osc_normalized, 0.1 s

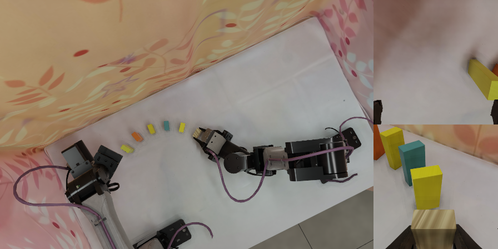R 241 34 46, 79 47 -39, 52 -85 4, 29. L 284 335 152, 13 3 -99, 56 -83 4, 86. Camera 221 89 1227, 6 -3 -100, -47 -88 0

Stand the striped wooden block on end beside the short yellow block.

[-0.001, 0.001, -0.003, 0.000, 0.000, 0.000, 0.65, 0.000, 0.000, 0.000, 0.000, 0.000, 0.000, -0.93]
